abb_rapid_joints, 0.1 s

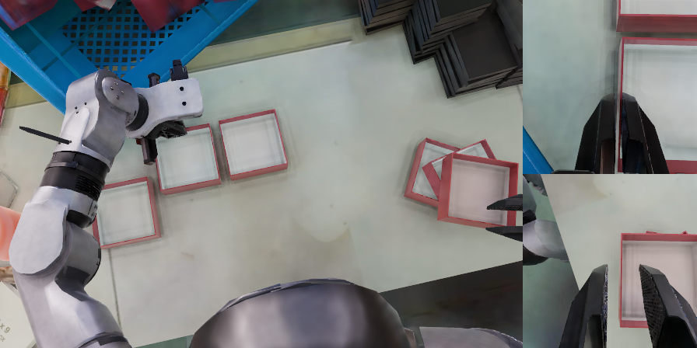R joints 64 -72 -54 -10 42 -9 78, 117 -274 145, 22 60 -77, 94 -35 -1, 21. L joints -73 37 -63 42 -13 15 -71, 344 84 33, -1 -42 -91, -100 1 1, 2. Camera 105 16 708, 22 -5 -98, -21 -98 0
T_ROB_R: MoveAbsJ [64.0,-71.8,-53.8,-10.2,42.3,-9.1,78.4], vmax, fine, tool0;
T_ROB_R: g_MoveTo 20.9;
T_ROB_L: MoveAbsJ [-73.3,37.3,-62.9,42.2,-13.0,14.9,-70.6], vmax, fine, tool0;
T_ROB_L: g_MoveTo 2.5;

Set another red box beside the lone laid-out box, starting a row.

T_ROB_R: MoveAbsJ [63.1,-72.1,-50.3,-9.4,41.3,-10.7,76.3], vmax, fine, tool0;
T_ROB_R: g_MoveTo 21.6;
T_ROB_L: MoveAbsJ [-73.4,36.1,-63.0,42.3,-13.0,16.4,-69.8], vmax, fine, tool0;
T_ROB_L: g_MoveTo 0.7;
